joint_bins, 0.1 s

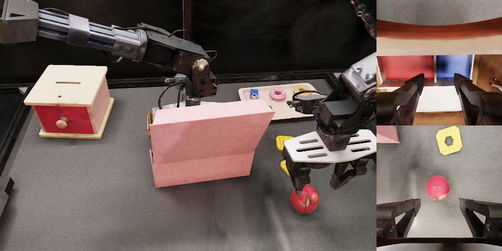R joints 3 -6 41 0 55 88, -12 -195 78, 0 -1 -100, 8 -100 1, 62. L joints 15 29 -5 1 68 -79, 119 17 43, -1 3 -100, -8 100 3, 43. Camera -314 55 530, 73 -6 -69, -8 -100 0

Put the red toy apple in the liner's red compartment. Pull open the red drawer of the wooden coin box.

126 129 128 128 127 126 254 128 124 127 128 133 129 177
